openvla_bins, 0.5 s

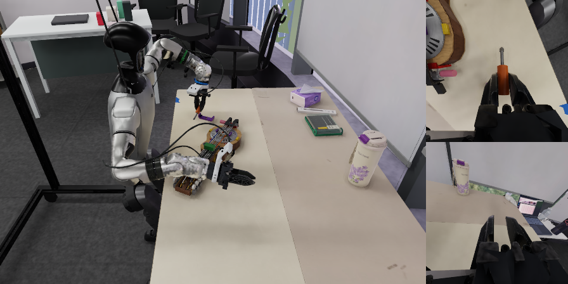R 110 107 874, 98 21 -2, -10 37 -92, 21. L -62 -147 1372, -12 94 33, -88 -25 41, 18. Camera 768, 0 -81 -59

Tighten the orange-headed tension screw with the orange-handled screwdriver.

128 128 128 128 128 128 65 174 119 95 182 160 99 6
